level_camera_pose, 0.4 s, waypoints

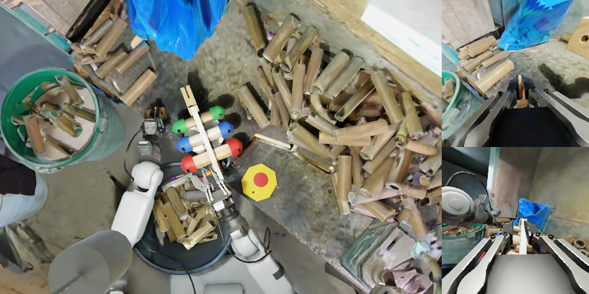R -49 1050 5, -44 -14 88, 89 -21 41, 25. L -256 1185 250, -2 48 88, 100 0 2, 8. Camera 1321, 0 100 8, 100 0 0
R488763251456486588589479541025 L436796313498548588600500502008

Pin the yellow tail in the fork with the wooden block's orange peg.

R488763251455486588589479541025 L440768293532541585593502464000
